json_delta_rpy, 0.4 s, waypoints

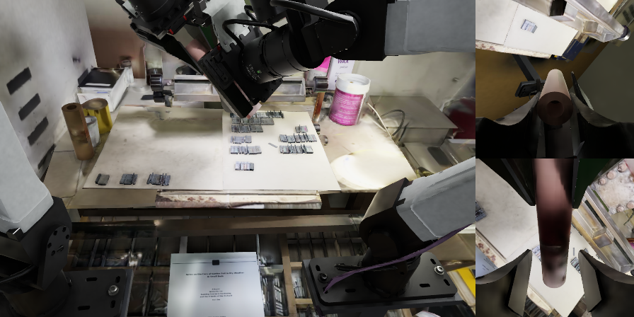R 242 -37 293, 74 42 -53, 65 -66 38, 57. L 271 19 336, 20 -51 -84, 48 -70 54, 32. Camera -252 25 544, 78 -11 -61, -10 -99 5

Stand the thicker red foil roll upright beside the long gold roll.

{"right": {"position": {"x": -18.7, "y": -33.3, "z": 25.4}, "rotation": {"roll": 3.0, "pitch": 0.3, "yaw": -2.4}, "grip": 0.67}, "left": {"position": {"x": 4.4, "y": 11.8, "z": -7.6}, "rotation": {"roll": 2.1, "pitch": -1.6, "yaw": -0.1}, "grip": 0.00}}
